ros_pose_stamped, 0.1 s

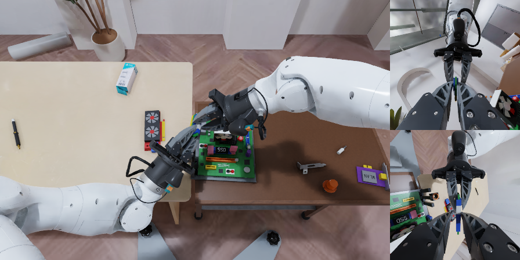R 453 65 243, -2 75 -66, 17 66 73, 21. L 429 84 232, 71 -59 37, -17 -66 -73, 9. Camera 85 64 814, 51 3 -86, 5 -100 0
right_pose: {position: {x: 0.4532, y: 0.0648, z: 0.2429}, orientation: {x: -0.072, y: -0.909, z: -0.407, w: 0.045}}
right_gripper: {position: 0.0208}
left_pose: {position: {x: 0.4286, y: 0.0843, z: 0.2321}, orientation: {x: -0.390, y: 0.402, z: -0.824, w: 0.088}}
left_gripper: {position: 0.0088}

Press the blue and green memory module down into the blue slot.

right_pose: {position: {x: 0.4534, y: 0.0695, z: 0.2392}, orientation: {x: -0.071, y: -0.910, z: -0.407, w: 0.045}}
right_gripper: {position: 0.0207}
left_pose: {position: {x: 0.4287, y: 0.0842, z: 0.2320}, orientation: {x: -0.390, y: 0.402, z: -0.824, w: 0.088}}
left_gripper: {position: 0.0000}
